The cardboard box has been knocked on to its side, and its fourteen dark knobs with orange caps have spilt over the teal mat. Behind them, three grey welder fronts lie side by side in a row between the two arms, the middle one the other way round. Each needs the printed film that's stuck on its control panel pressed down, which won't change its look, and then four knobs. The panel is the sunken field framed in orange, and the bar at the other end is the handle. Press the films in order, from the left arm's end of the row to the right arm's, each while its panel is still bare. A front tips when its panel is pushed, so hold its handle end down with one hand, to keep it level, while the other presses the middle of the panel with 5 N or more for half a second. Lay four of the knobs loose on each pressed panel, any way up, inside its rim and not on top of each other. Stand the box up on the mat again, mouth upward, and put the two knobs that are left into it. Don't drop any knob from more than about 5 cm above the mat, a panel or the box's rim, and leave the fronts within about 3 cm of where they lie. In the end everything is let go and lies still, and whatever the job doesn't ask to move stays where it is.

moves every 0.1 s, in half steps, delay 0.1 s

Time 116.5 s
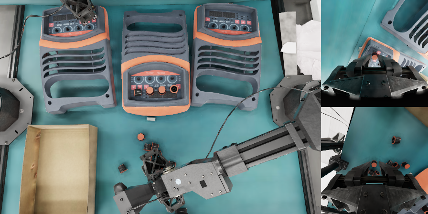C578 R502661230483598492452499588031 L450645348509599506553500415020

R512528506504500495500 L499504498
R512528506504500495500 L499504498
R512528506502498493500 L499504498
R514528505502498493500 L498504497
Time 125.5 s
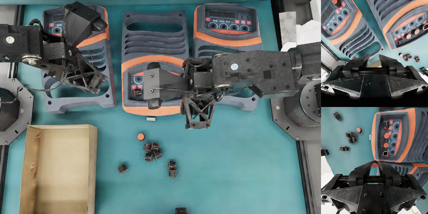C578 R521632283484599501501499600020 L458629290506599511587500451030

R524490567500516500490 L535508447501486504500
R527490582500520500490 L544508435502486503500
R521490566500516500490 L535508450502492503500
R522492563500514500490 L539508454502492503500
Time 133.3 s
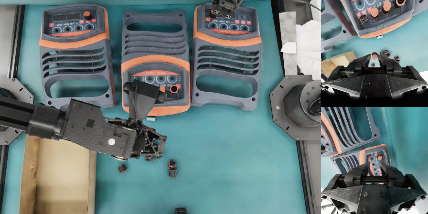C578 R543631343483598503527502596031 L488640260500599515594504467020

R477488425498470507500 L472450573498514494490
R478490427499470508500 L465466578499514496490
R478490427500470507500 L464478576499514496490
R478490427500470507500 L462484577499514496490
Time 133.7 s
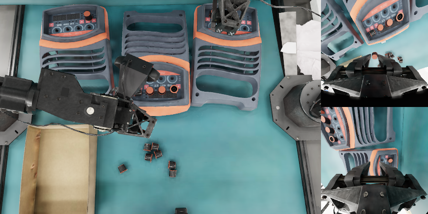C578 R539630331480598498509504599031 L482635273503599514591503458020

R485492449499480506500 L475488553498508497490
R485492449499480506500 L476488552498508497490
R483492443499476506500 L471488558498512497490
R479492431499470506500 L463488572499512496490
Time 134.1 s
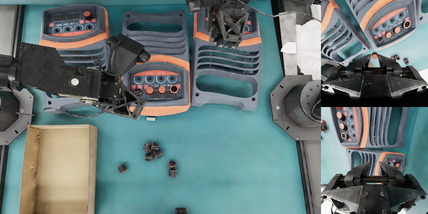C578 R537630322479597494496505600031 L476634282504599512587503451020

R484492447499478506500 L476490555500506497490
R485494449499480506500 L475490553500508497490
R485494442499476506500 L471492558500512497490
R481494430499470506500 L464490573499514496490
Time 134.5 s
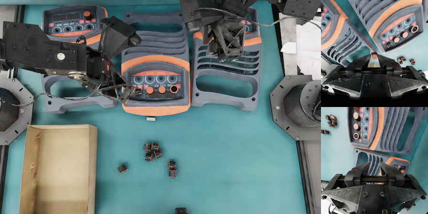C578 R534630312478597490481506598031 L471634292504599512584503445020

R487494448498478504500 L476490555499508496490
R488494449498480504500 L475492553500506497490
R485496442498478507500 L471492558500512497490
R481496427498470507500 L464492573499512498490
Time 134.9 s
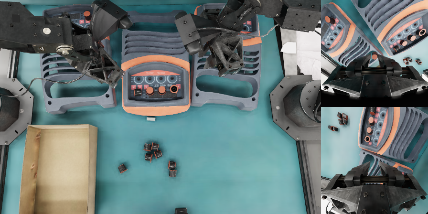C578 R532630303477596486468506594031 L465633302505599511580503440020

R485494446499478506500 L476492555498506497490
R488494449498480504500 L476492552499506496490
R486494443498476504500 L473492557500512497490
R482496429498470507500 L464490573500512497490
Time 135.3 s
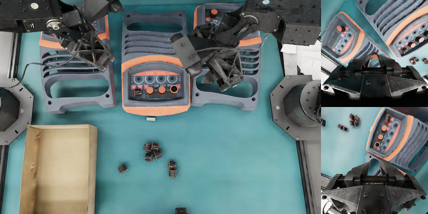C578 R529630294478596482455506589031 L460633312506599510575502434020

R485498446498480504500 L475492553500506497490
R484498447498480504500 L475494553500508497490
R483500443498476504500 L473492557499512496490
R478498429496470505500 L464492573499512496490
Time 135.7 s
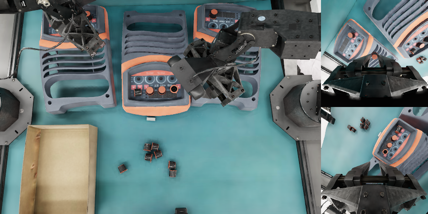C578 R528630284479595478442506582031 L455632322507599509570502429020

R481496447498478504500 L474492556500506497490
R479494448499480506500 L477490554502508496490
R477496442498476507500 L478490561502512496490
R475494429496470508500 L470488577500512497490
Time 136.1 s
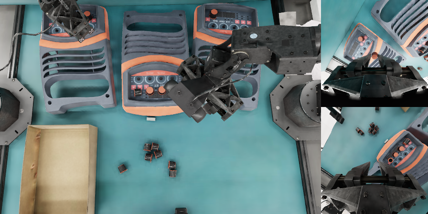C578 R525631275480595474431505572031 L449632331507599508565501424020

R479494448496480505500 L479490560500506497490
R480496443498478504500 L481500556500506497490
R476496431498472507500 L481506561499512496490
R478496427498470507500 L478508565501510494490
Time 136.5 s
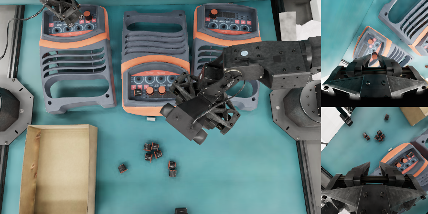C578 R522631265482594470421505561031 L444633341508600506560500420020

R478496422496470505500 L487514549
R474496420498468507500 L498520528
R477496425496470505500 L506522515
R478496422495468506500 L506514508
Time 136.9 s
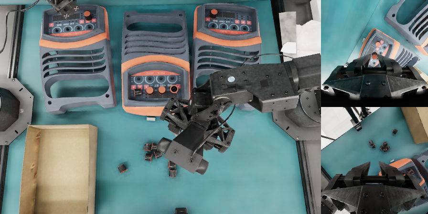C578 R519632252486593466411503545031 L441636347509599507559500419020

R476500421495466506500 L502508506
R480498433496472505500 L501504504
R483514433496470505500 L501504504
R480528433496468508500 L501504504
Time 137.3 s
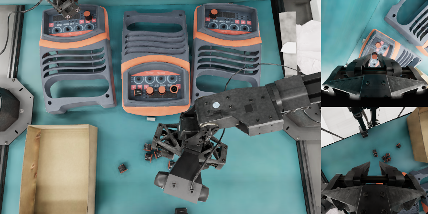C578 R516634241491592463404501528031 L442636347510599507559500419020

R487522448496476505500 L501502504
R490528463498488504500 L501502504
R491534477 L501502504
R493540480 L501502504
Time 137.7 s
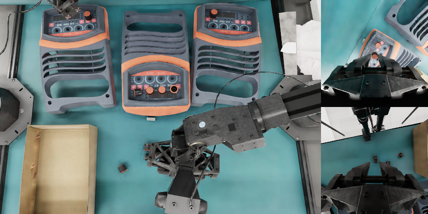C578 R514641235492592461402499518031 L442636347510599507559500419020

R498538484 L501502504
R501532484 L501502504
R502522486
R503516488
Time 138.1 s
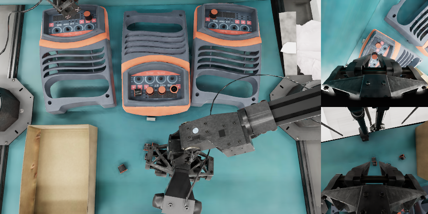C578 R513647233492592461402499518031 L442637347510599507559500419020

R504514492
R502514493
R504514492
R505516494
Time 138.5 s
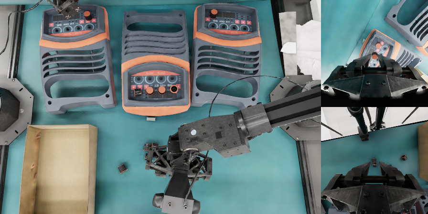C578 R513650233492592461402499518031 L442637347510599507559500419020

R504514492
R504506492
R504500492
R505498494
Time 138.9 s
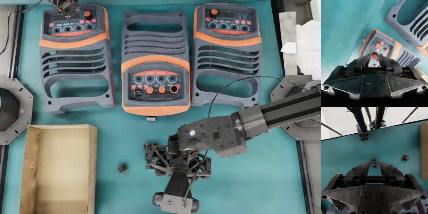C578 R513652233492592461402499518031 L442637347510599507559500419020

R505498494
R504498492
R504498492
R504498492
R504498492
R504498492
R504498495
R502498496
R502498496
R502498496
R502498496
R502498496
R502498496
hold
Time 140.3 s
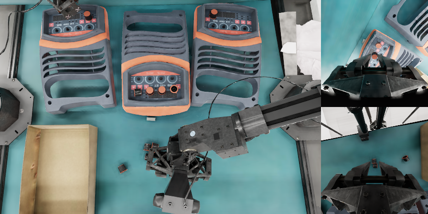C578 R514652232492592461402499518031 L442637347510599507559500419020

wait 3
R500518500 L502512499
R500536500 L502522499
R500538500 L499524498
R500536500 L499524498
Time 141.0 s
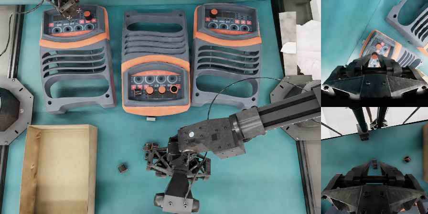C578 R514656232492592461401499517031 L442639348511599507559500419020

R500530500 L499524498
R500528500 L499524498
R500520500 L498520497
R502520499 L498518497
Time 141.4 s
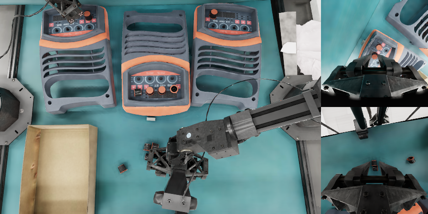C578 R513660232492592461401499517031 L442642348510599507559500419020

R502518499 L499516496
R503520500 L500518497
R501520502 L500516497
R501514502 L499514496
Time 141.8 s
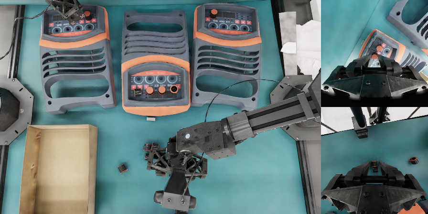C578 R513663232492592461401499517031 L442645348510599507559500419020

R501510502 L499510496
R501504502 L499506496
L499504496
L499504496
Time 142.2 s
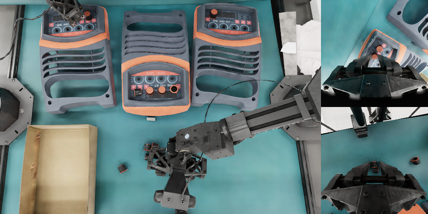C578 R514664232492592461401499517031 L442646348510599507559500419020

L499504496
L499504496
L499504496
L499504496
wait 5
R500500500500502500477 L500500500500500500514
R500500500500502500477 L500500500500500500512
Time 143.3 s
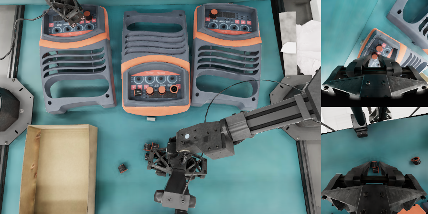C578 R514664232492592461401499517021 L442646347510599507559500419022

R500502500500500500488 L500500500500500500508
R500500500500500500491
R500500500500500500491
R500500500500500500491
R500476500 L500476500
R500452500 L500452500
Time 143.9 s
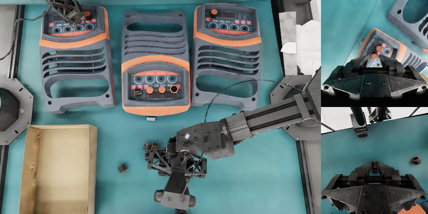C578 R514664232493592461402500517018 L441646347509599506559499419030

R497420500500512500490 L504418499502514499500
R490392497500524503490 L508394497505528496500
R488392501500530503490 L516418471505534496500
R492402503500530503490 L524450445505534496500
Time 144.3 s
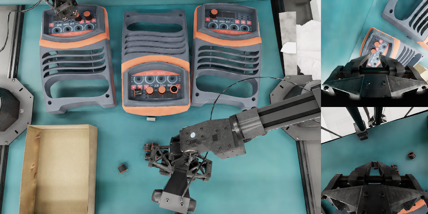C578 R515652233491592462405503530018 L441634345509600504548499412030

R494422505501524504490 L528474440503528498500
R497436517501524504490 L526488431502528499500
R501446529501526504490 L523496426502528499500
R504452536500526503490 L523498426500528497500
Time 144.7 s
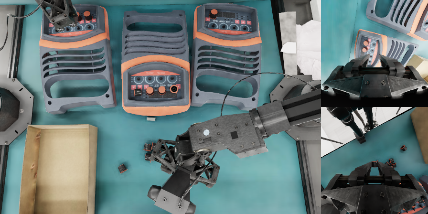C578 R516642236485593465412504548018 L446632332510599502529499404030

R511464552501528502490 L524498425502530496500
R513472562501530502490 L525500422500530497500
R513476562501530502490 L524500425502528499500
R513478565500530500490 L523502423502530499500
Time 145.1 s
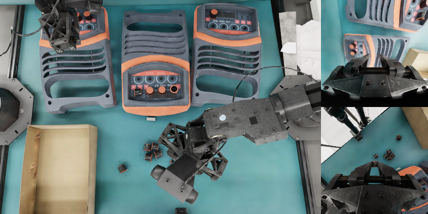C578 R518639244481593468421504561018 L450633320511599500513499401030

R516478565502530499490 L523502423502530499500
R514480564502528499490 L523500426502528499500
R514480564503528500490 L524500425500530497500
R516480565503530500490 L523500423500530497500
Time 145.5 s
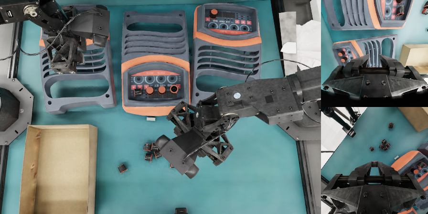C578 R522637255478593472433506574018 L454634307511599499495499400030

R516482563502530499490 L523500426500528497500
R517482564502530499490 L523502423502530499500
R518484569502530499490 L525502422502530499500
R516484565502528499490 L523504423500528500500
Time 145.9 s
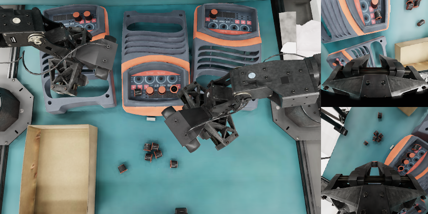C578 R525634266474594477447506585018 L458635294511599497477500403030

R517486564502530499490 L524504425500528500500
R518486566503530498490 L526504424500528500500
R517488564503530498490 L528502427499528498500
R518490566503530498490 L532500425500530497500
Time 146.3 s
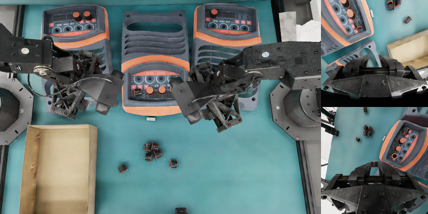C578 R529632278472595484466506594018 L461637279509599495458499409030

R518490566502530499490 L533498424500530497500
R517490564502528499490 L532498425500528497500
R518490566503530498490 L532498425500528497500
R520492567503530498490 L532498422500530497500
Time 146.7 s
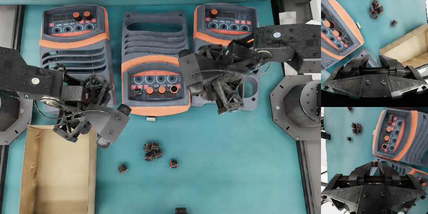C578 R532631287471595488481506598018 L464638268508599494444499417030

R518494566502528496490 L530498423498530497500
R518494566502530496490 L532498422498530497500
R520494567503532498490 L534498421499530498500
R517494564503528498490 L532498422500528497500
